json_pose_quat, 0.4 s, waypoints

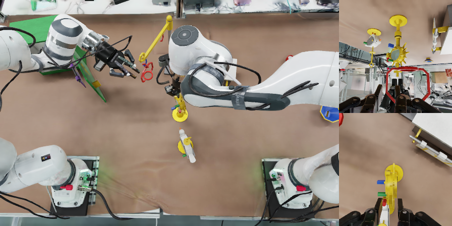R 306 -7 278, -1 0 -100, 36 -93 0, 26. L 395 188 297, -47 -81 -36, 87 -50 -1, 22. Camera -38 26 1051, 32 2 -95, 0 -100 -2
{"right": {"position": [0.306, -0.007, 0.278], "rotation": [0.001, 0.983, 0.182, -0.006], "gripper": 0.026}, "left": {"position": [0.395, 0.188, 0.297], "rotation": [0.278, 0.712, 0.417, -0.492], "gripper": 0.022}}

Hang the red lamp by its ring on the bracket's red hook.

{"right": {"position": [0.305, -0.007, 0.277]}, "left": {"position": [0.388, 0.189, 0.293], "rotation": [0.283, 0.715, 0.413, -0.488]}}
